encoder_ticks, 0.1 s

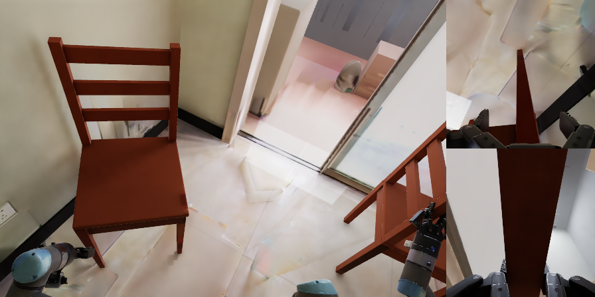R joints 10 -64 66 -225 -47 33, 420 -900 735, 76 -41 50, 48 88 0, 37. L joints 72 -126 113 -105 -83 -16, 379 353 409, 47 -2 -88, 1 100 -2, 87. Camera -10 8 1447, 66 -15 -74, -5 -99 16
2158,1321,2798,-517,1508,2426,37,2864,618,3329,857,1101,1871,87

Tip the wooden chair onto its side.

2165,1313,2808,-522,1511,2419,0,2864,618,3329,857,1101,1871,88
